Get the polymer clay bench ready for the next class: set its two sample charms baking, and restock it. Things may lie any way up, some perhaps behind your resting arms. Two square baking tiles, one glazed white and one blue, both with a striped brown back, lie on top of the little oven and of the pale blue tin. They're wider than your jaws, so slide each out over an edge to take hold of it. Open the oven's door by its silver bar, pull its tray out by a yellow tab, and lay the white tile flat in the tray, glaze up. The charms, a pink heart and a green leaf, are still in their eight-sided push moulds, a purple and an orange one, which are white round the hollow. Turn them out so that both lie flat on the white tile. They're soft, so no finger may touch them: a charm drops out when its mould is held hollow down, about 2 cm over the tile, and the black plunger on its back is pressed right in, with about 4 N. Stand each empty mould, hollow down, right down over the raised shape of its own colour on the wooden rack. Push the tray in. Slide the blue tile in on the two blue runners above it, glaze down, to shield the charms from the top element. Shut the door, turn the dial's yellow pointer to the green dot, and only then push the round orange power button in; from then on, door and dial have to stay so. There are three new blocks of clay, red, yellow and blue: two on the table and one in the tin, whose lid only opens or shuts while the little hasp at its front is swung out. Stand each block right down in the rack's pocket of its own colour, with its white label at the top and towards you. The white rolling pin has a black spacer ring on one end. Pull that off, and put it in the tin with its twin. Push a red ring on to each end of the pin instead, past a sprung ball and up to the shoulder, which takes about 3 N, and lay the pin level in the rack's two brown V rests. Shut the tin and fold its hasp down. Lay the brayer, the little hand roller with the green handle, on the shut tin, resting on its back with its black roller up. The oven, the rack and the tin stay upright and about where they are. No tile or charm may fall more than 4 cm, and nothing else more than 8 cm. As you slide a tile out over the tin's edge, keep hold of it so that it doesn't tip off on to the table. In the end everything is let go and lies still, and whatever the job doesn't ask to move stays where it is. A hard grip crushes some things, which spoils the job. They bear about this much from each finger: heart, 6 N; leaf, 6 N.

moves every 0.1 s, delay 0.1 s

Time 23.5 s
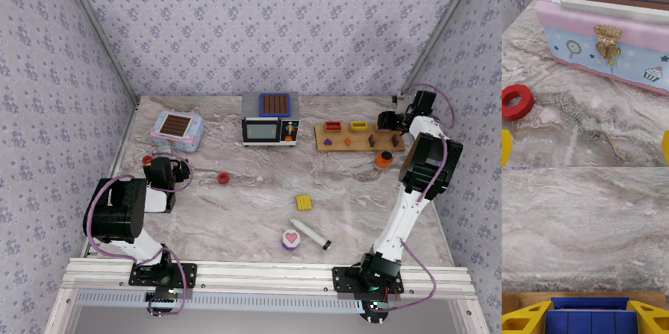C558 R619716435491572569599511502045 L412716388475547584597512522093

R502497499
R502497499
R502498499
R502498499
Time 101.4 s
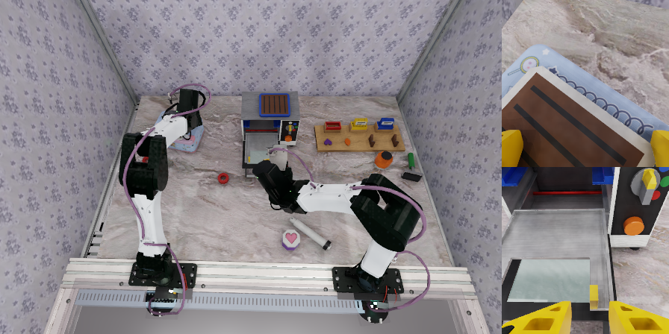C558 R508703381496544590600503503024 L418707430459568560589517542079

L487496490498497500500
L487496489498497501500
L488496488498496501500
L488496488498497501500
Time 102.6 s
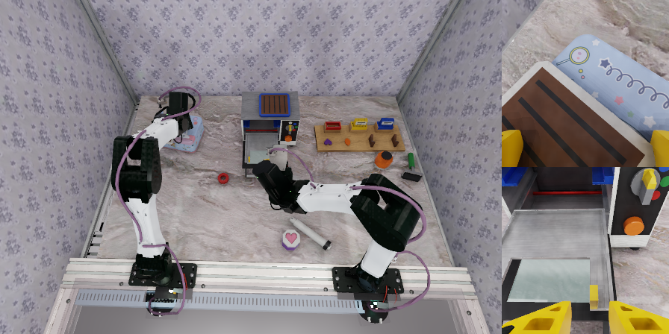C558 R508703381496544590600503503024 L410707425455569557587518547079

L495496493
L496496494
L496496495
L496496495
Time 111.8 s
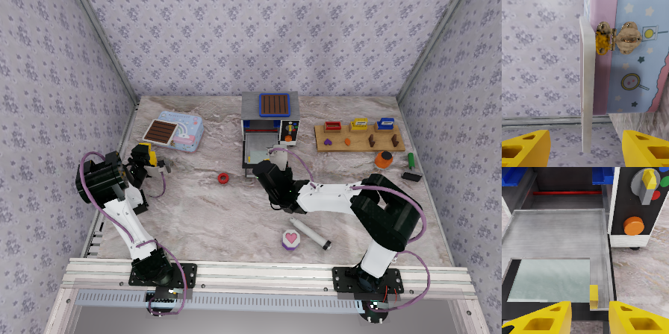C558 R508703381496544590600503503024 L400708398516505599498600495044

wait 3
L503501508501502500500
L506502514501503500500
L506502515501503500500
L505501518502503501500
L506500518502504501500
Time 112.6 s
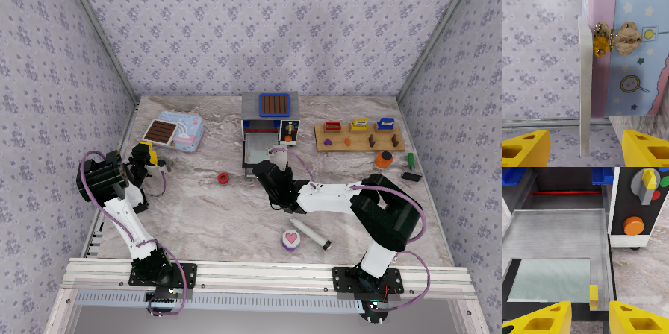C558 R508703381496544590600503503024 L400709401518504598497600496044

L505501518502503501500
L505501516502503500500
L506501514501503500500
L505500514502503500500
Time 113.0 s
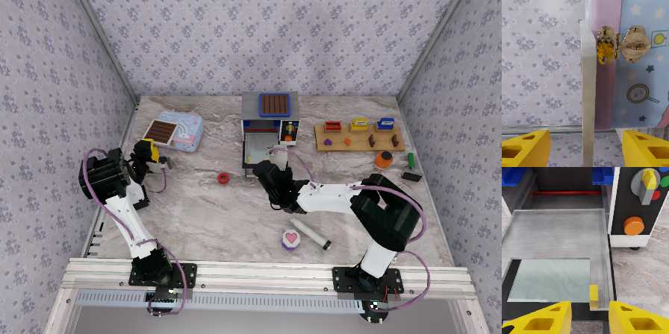C558 R508703381496544590600503503024 L401708404520503598497600498044

L505498515502503501500
L505500514502503500500
L505500511
L504502508
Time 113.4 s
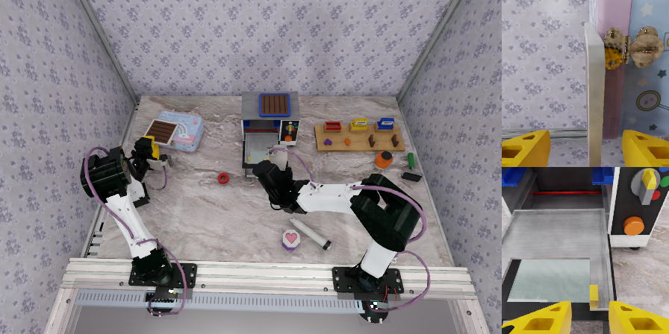C558 R508703381496544590600503503024 L402708406521501598496600500044

L504501507
L504501507
L503501507
L503501505
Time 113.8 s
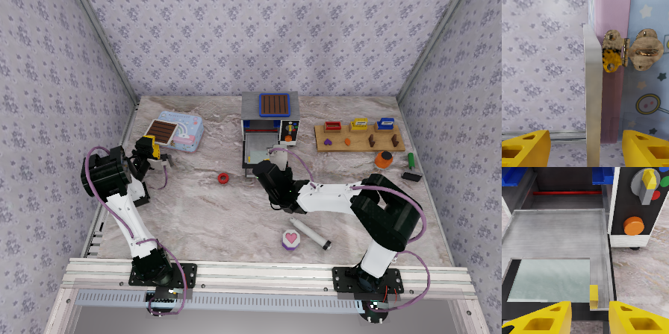C558 R508703381496544590600503503024 L402708407522501597496600500044

L501500503
hold
hold
hold
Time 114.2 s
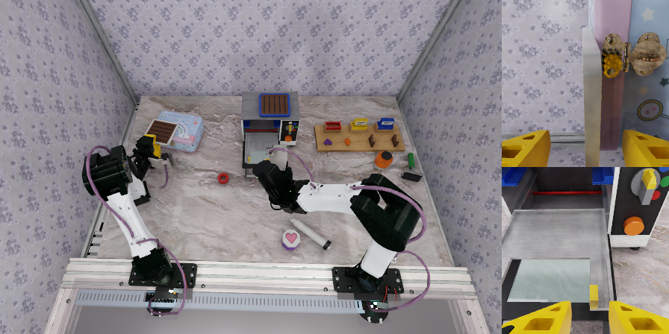C558 R508703381496544590600503503024 L402708408523501597496600500044

hold
hold
R509492500499492501505 L500500500499500500482
R519485501498485501505 L500501500499500500482
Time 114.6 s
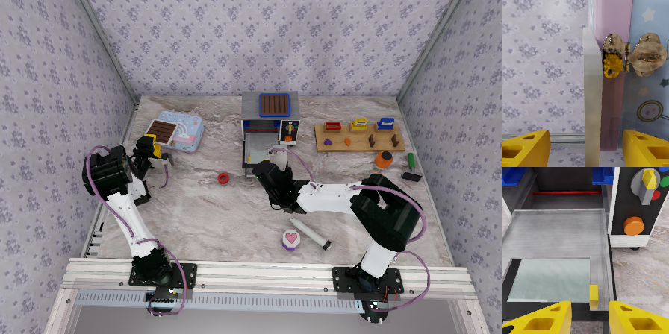C558 R509703380493546589600502507027 L402708408523501597496600500031

R523478497500478501507 L500500500499500500477
R521471498503475503500 L500499500499500500485
R509477495504471502506 L500499500500500500480
R501483495504468500500 L500498500500500501487
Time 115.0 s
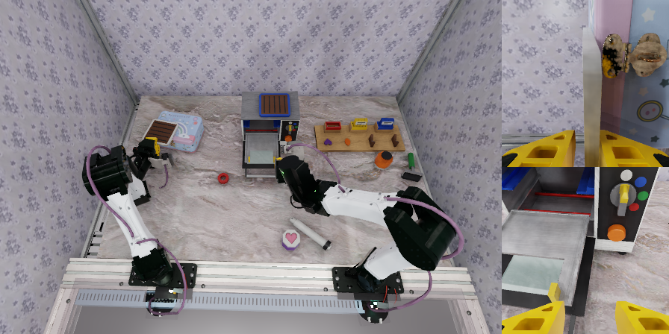C558 R520696379476546586597504525035 L402708408523501597496600500007

R495490499504468499506 L501498500500500501494
R491494501503468499500 L500498500500500501494
R487496504503468499506 L500498500500500501494
R484497506502469499500
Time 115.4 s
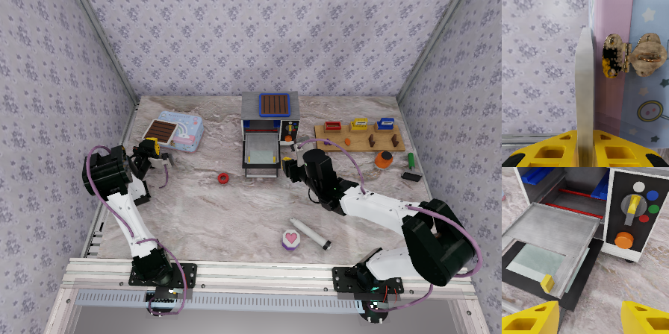C558 R522696380460547578589502545041 L402708408523501597496600500007

R483498509503468500506 L500493500501500501494
R481499512502468500505 L500487500502500502494
R484498514503468502507 L499479498504499503494
R487495514504468503505 L499472495506499503494
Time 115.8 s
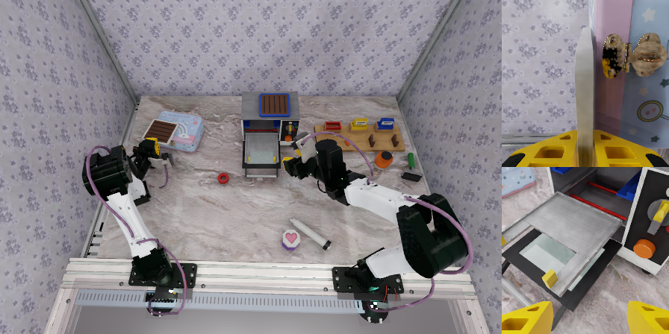C558 R520698384443549566576501565049 L402708408523501597497600500007

R493496511505468505506 L498464491507498504494
R496496508506468506500 L497462487508497504494
R500495504507467509507 L493463485506495502494
R502493501508467510505 L489466485505493499494
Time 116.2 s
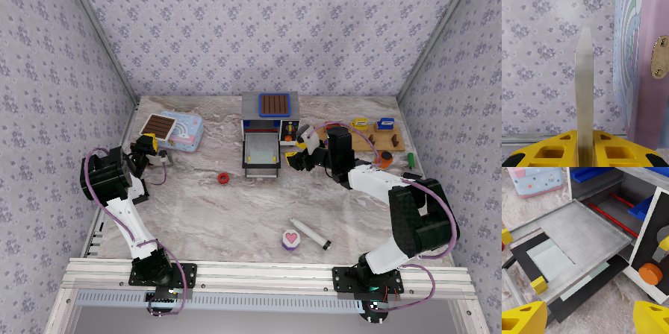C558 R523697389424543550556501583058 L404697406523494597493599507007

R500493499506475509500 L495474490502493491494
R496495497504483506500 L502483496499494483494
R493497496502489504500 L508490500496494478494
R494499498501492503500 L512491501495495477494
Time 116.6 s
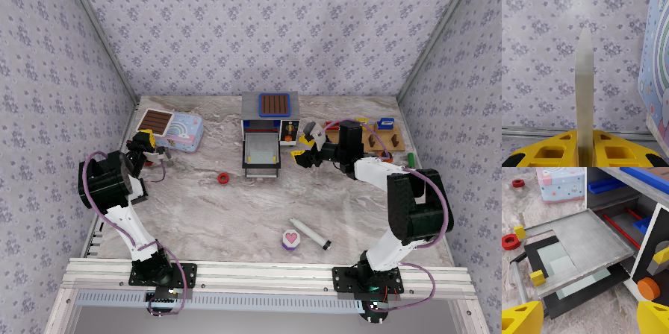C558 R524696389417537542545500589059 L405692405520492598503600507007

R495500500500494502500 L513489500496495476494
R496500501500495502500 L510488499497494476494
R496500501499495502500 L509489498497494476494
R496501501499495502500 L510490498496494476494
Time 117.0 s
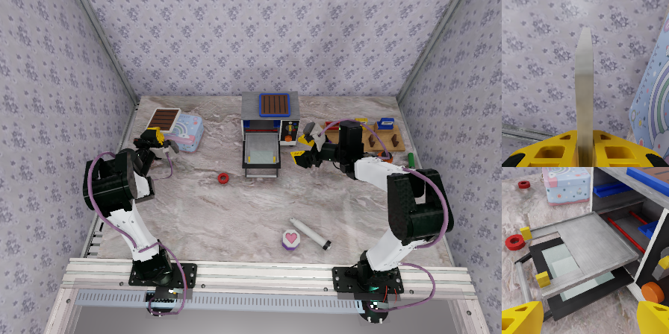C558 R523696389416537541544499590059 L412690406520494598524597502007

R498501501499496502500 L510488497497494476494
R499502499 L510487497497494476494
R499502499 L509488496497494476494
L508489495497493476494
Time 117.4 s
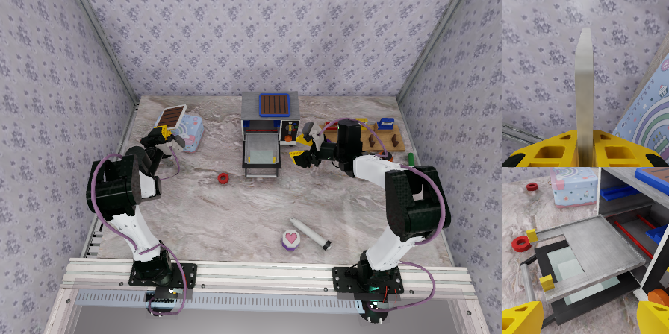C558 R522696389414535537540501592059 L418688407518495598544590497007

L508490494497493476494
L508490494498493476494
L508489494498494476494
L507488493498494476494
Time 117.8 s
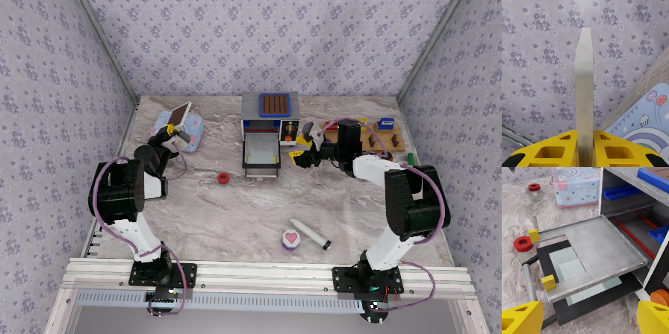C558 R522696389414535537539501592059 L425687406516497599564576492007

L507488492498494476494
L507488491499493476494
L508489491498493476494
L507490490498494476494
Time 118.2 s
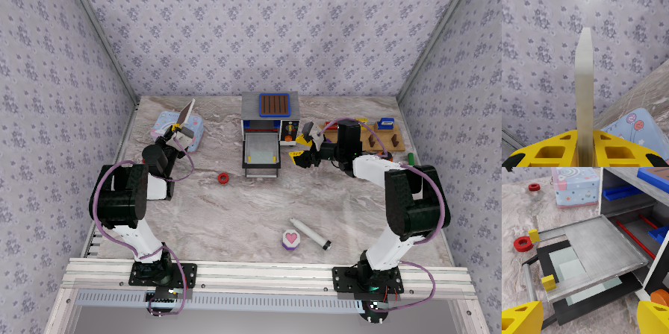C558 R522696389414535537539501592059 L431685405515498599579560490007

L506489490499493476494
L505489489499493476494
L505490489499493476494
L505489488499494476494
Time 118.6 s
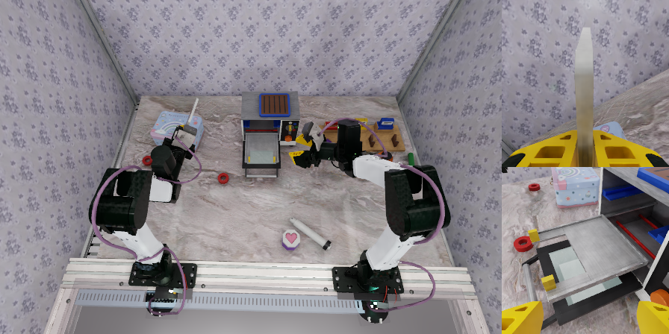C558 R522696389414535537539501592059 L436684403513500599590542488007

L504489487499493475494
L504489487499493475494
L504490487500493476494
L502490486500493476494
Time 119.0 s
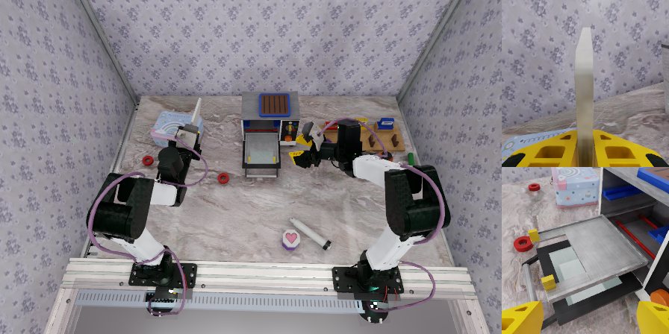C558 R522696389414535537539501592059 L441683400512501599597521488007

L502491486499493476494
L501490485499493476494
L501490485500493476494
L501492485500493476494
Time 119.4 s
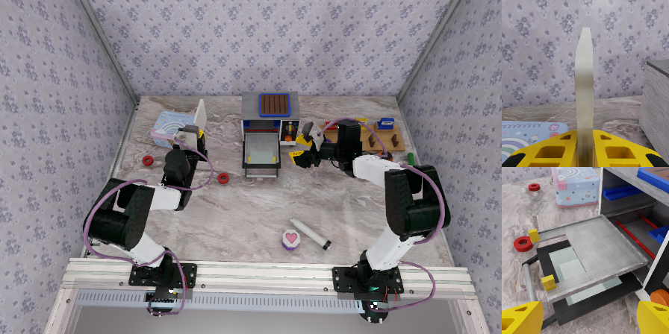C558 R522696389414535537539501592059 L446682396510501599599499490007

L501494484499493476494
L500493484499493476494
L499492483500493475494
L498492484500493475494
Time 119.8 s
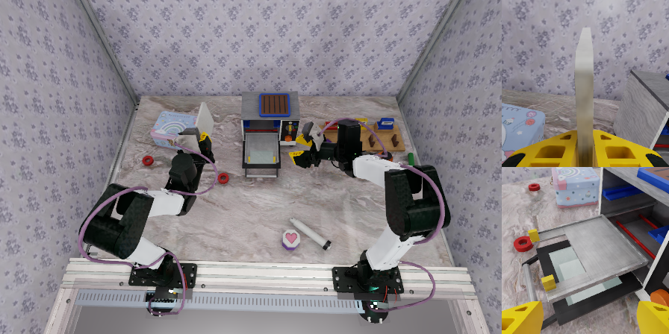C558 R522696389414535537539501592059 L450681393510502599598480491007

L498494483500493476494
L497494483500493476494
L497494483500493476494
L496495483500493476494
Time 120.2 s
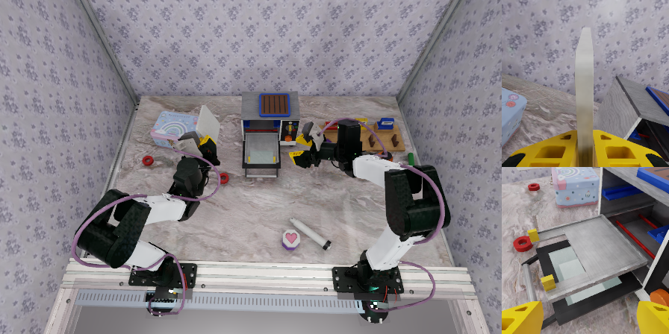C558 R522696389414535537540501592059 L453681388509503600591459493007

L496495484500493477494
L496496485500493477494
L497496486501493478494
L497496487501493478494
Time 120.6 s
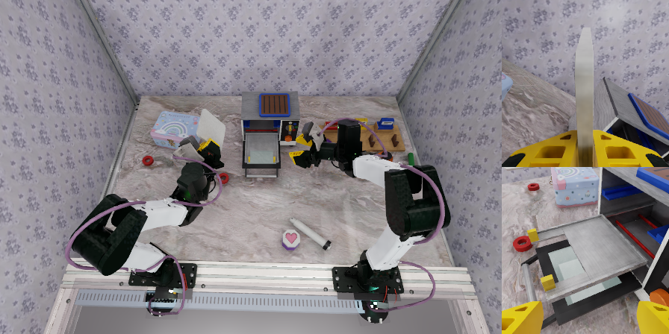C558 R522696389414535537540501592059 L456681384508503600580441495007

L498495489501493478494
L498493490502493478494
L501492492502493475494
L505492494502493473494
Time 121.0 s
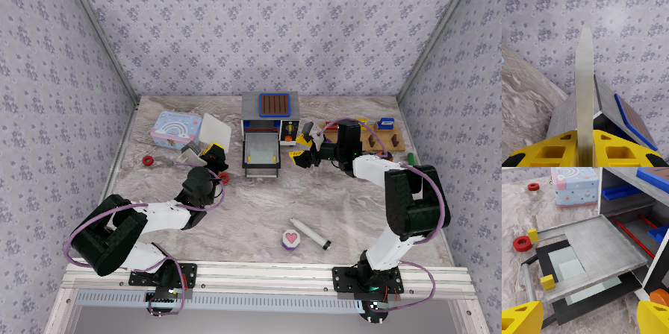C558 R522696389414535537540501592059 L461681381507503600565424498007

L511493498502493471494
L517493503502493470494
L523494509503493470494
L526493512504492470494
